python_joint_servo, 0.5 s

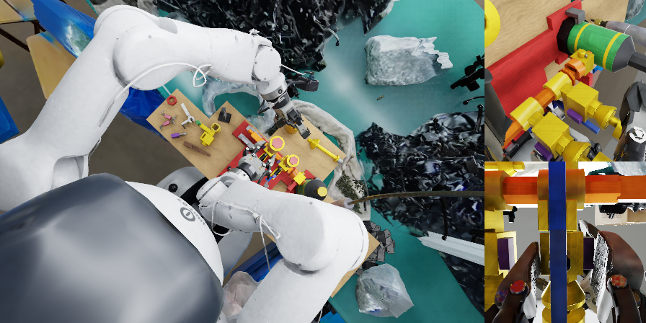R joints -151 102 130 -121 -54 -25 79, 369 -21 189, 81 -1 -59, 2 100 1, 43. L joints 156 88 -114 -66 -106 -24 -43, 475 -40 206, -5 -76 -65, -9 -65 76, 99. Camera 241 -31 985, 6 6 -100, 69 -73 0
right.servo_j([-2.638, 1.786, 2.270, -2.104, -0.939, -0.445, 1.377])
right.gripper.move(0.043)
left.servo_j([2.730, 1.530, -1.990, -1.154, -1.852, -0.410, -0.747])
left.gripper.move(0.099)

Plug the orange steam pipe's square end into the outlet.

right.servo_j([-2.612, 1.799, 2.247, -2.119, -0.941, -0.413, 1.355])
right.gripper.move(0.000)
left.gripper.move(0.100)
